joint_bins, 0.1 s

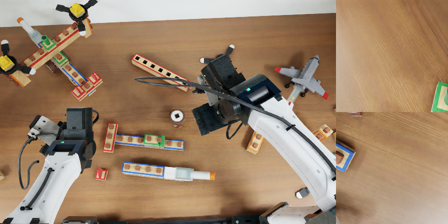R joints 27 88 78 -67 -2 8, 280 -100 193, 17 14 -98, 34 -94 -7, 85. L joints -3 75 35 -25 -47 -54, 265 356 120, 31 71 -63, 89 -45 -7, 55. Camera 30 27 893, 36 -1 -93, -5 -100 -1

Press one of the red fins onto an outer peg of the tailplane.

140 146 145 123 129 150 227 144 137 146 106 151 137 149
